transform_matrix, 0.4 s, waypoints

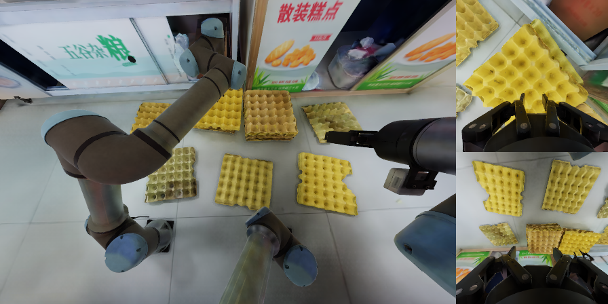R 378 -364 434, 51 -1 -86, 0 100 -1, 87. L 734 25 183, 0 0 -100, 72 -69 0, 44. Camera 206 -63 759, 33 4 -94, 5 -100 -2
right matrix: -0.862 0.004 0.506 0.378 -0.003 1.000 -0.012 -0.364 -0.506 -0.012 -0.862 0.434; gripper: 0.087
left matrix: 0.693 0.721 -0.005 0.734 0.721 -0.693 0.001 0.025 -0.003 -0.004 -1.000 0.183; gripper: 0.044

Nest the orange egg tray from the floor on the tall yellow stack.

left matrix: 0.709 0.705 0.001 0.722 0.705 -0.709 0.000 0.223 0.000 0.001 -1.000 0.180
